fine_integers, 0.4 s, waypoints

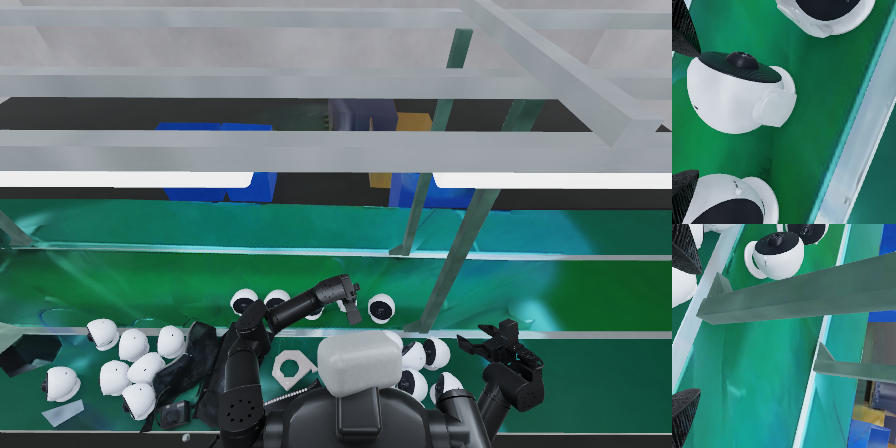R 379 -441 221, 75 32 -58, 38 -93 -2, 92. L 577 11 139, 42 4 -91, -31 94 -11, 92. Camera -123 45 1314, 69 -1 -73, -1 -100 1
37901,-44118,22095,-25833,-4916,-13284,9240,57711,1075,13874,-4617,26682,-504,9227

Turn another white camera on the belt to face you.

37901,-44118,22095,-25833,-4916,-13284,9240,57523,-1592,13002,-358,26201,64,9240
